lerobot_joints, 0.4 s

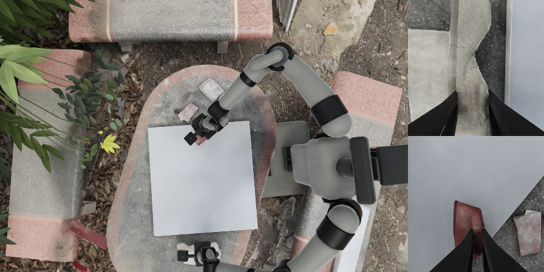R joints -66 56 -82 -102 75 37 3, 432 -175 139, 33 25 -91, 61 -79 1, 9. L joints -58 43 -71 -59 86 47 2, 480 338 67, 21 -2 -98, -8 -100 0, 31. Camera 419 -88 1390, -1 -6 -100, -100 9 0
{"right_j1.pos": -66.1, "right_j2.pos": 56.4, "right_j3.pos": -81.5, "right_j4.pos": -101.9, "right_j5.pos": 75.3, "right_j6.pos": 37.3, "right_j7.pos": 3.1, "right_grip.pos": 10, "left_j1.pos": -57.8, "left_j2.pos": 42.8, "left_j3.pos": -71.1, "left_j4.pos": -59.4, "left_j5.pos": 85.6, "left_j6.pos": 47.0, "left_j7.pos": 2.3, "left_grip.pos": 35}

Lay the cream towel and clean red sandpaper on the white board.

{"right_j1.pos": -63.2, "right_j2.pos": 47.5, "right_j3.pos": -80.6, "right_j4.pos": -101.7, "right_j5.pos": 72.3, "right_j6.pos": 39.4, "right_j7.pos": 6.1, "right_grip.pos": 0, "left_j1.pos": -57.9, "left_j2.pos": 43.0, "left_j3.pos": -71.2, "left_j4.pos": -59.7, "left_j5.pos": 86.1, "left_j6.pos": 46.7, "left_j7.pos": 3.1, "left_grip.pos": 0}
